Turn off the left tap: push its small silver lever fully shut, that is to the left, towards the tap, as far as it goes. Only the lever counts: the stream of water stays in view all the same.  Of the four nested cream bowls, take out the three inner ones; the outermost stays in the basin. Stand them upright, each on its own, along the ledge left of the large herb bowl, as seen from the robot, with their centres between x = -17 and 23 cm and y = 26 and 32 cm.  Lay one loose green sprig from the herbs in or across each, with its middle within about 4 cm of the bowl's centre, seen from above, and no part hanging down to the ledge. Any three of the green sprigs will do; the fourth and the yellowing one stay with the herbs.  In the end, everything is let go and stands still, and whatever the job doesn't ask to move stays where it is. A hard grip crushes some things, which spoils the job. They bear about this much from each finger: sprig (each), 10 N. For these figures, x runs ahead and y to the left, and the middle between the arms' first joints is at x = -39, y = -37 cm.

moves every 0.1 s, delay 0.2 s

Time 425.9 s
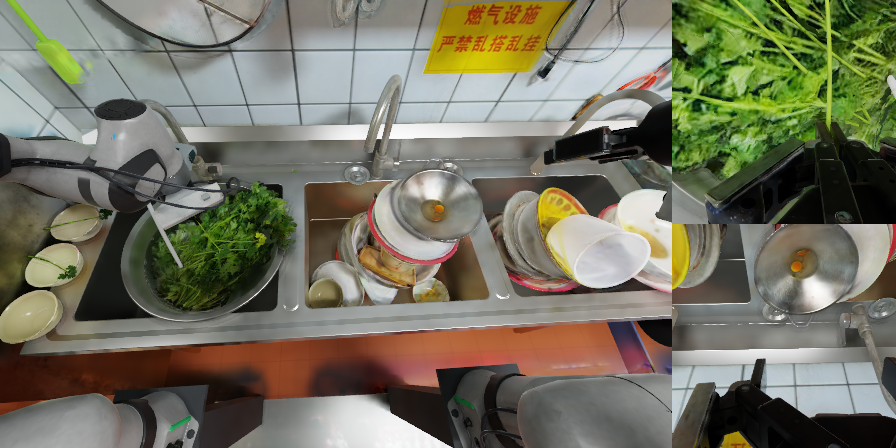C560 R597578325496586551400499494088e596540173 L412658339493600500423495436005e410516251

L497495494
L498497497
hold
L501501501
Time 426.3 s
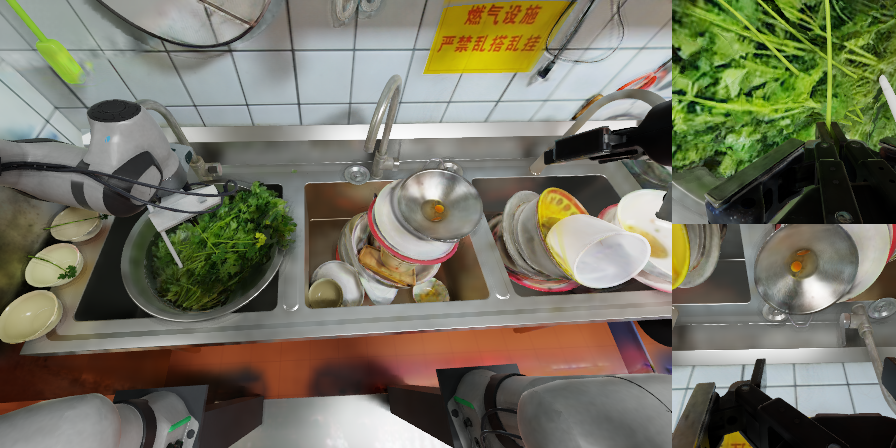C560 R597578325496586551400499494088e596540173 L411656337492600502423495436005e411515247

L502502502
L502503502
L502503502
L502503502
L502503502
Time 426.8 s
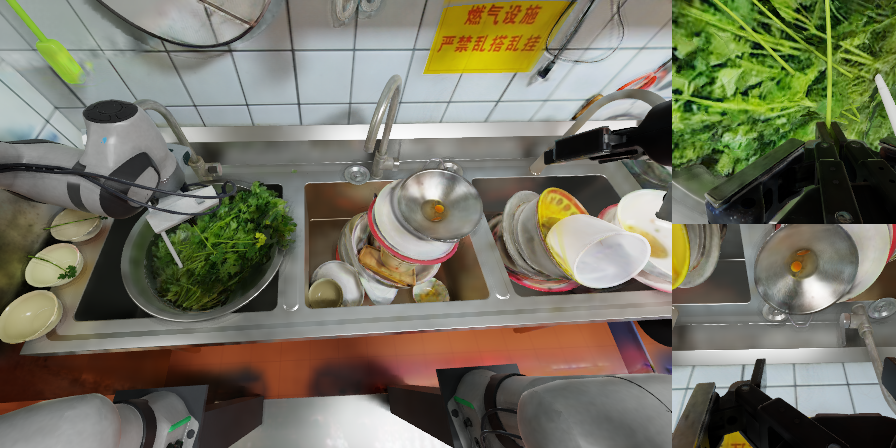C560 R597578325496586551400499494088e596540173 L411656337492600502423495436005e412515246

L502503502
L501503502
L501503502
L501502503
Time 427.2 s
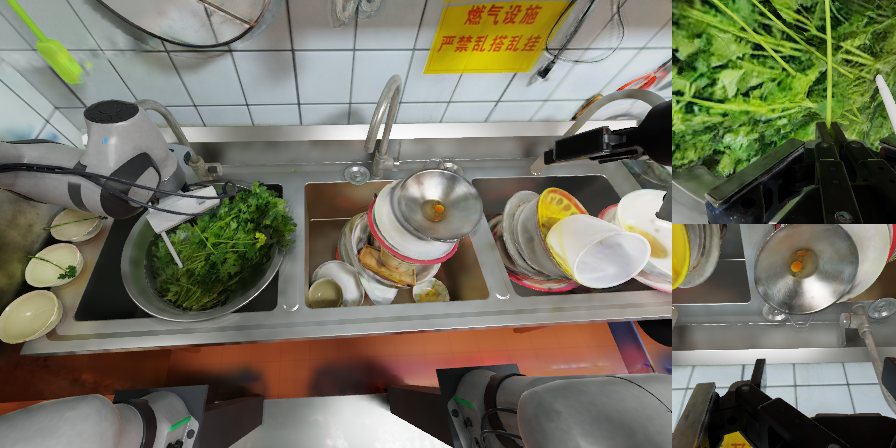C560 R597578325496586551400499494088e596540173 L411656337492600502423495437005e412515246

L501501503
L500500503
L500499502
hold
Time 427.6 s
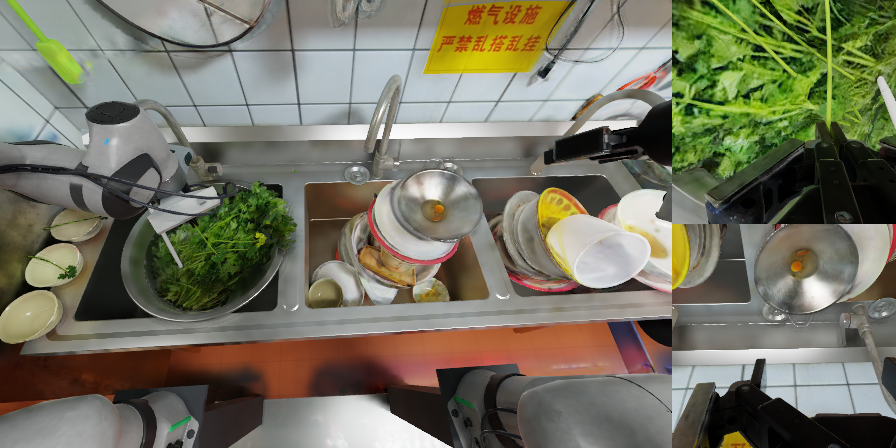C560 R597578325496586551400499494088e596540173 L411656337492600502423495437005e411515247

hold
L497499496
L495499493
L493498491
L492498489
L492498487
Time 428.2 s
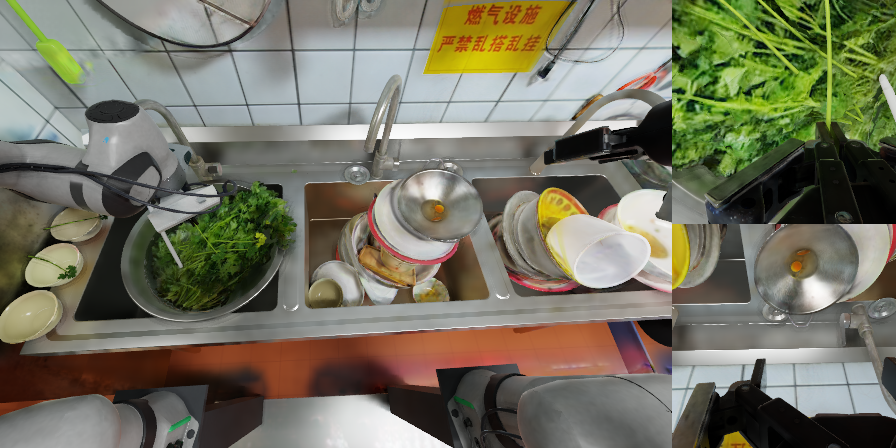C560 R597578325496586551400499494088e596540173 L411656338492600502423495436005e411515247

L491497485
L492496485
L493495487
L494494489
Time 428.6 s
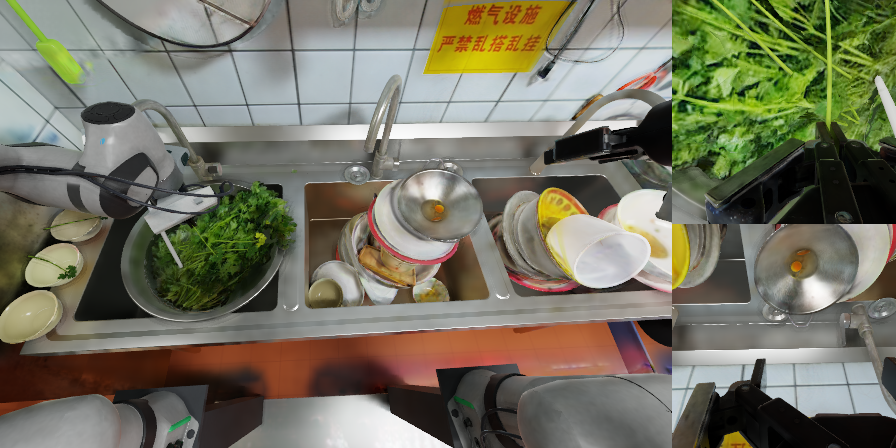C560 R597578325496586551400499494088e596540173 L410657336493600501423495436005e411515247

L495493490
L495492491
L495493492
L496494494
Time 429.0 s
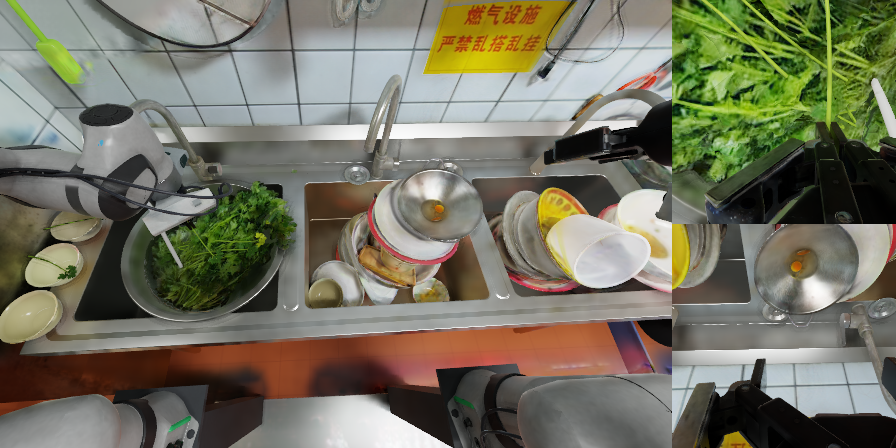C560 R597578325496586551400499494088e596540173 L409657335493600500423495436005e411515247

L497497496
hold
L501502501
L502503502
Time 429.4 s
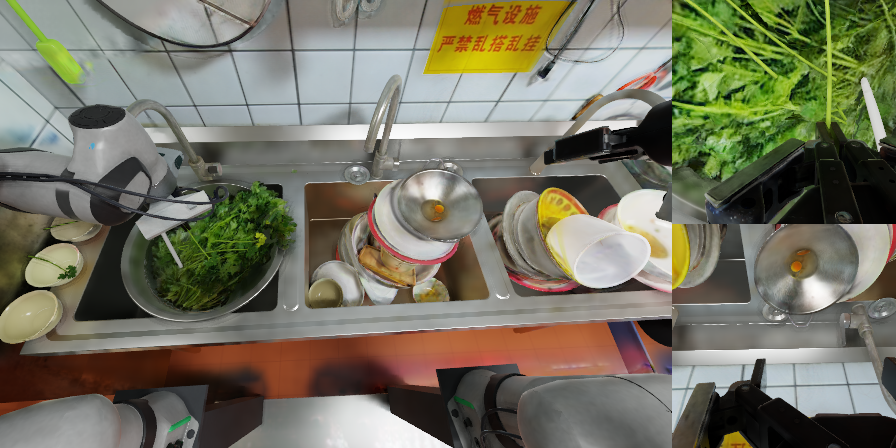C560 R597578325496586551400499494088e596540173 L408655333492600502423495436005e412514243

L503503503
L503503503
L502502503
L502502503
L501502503
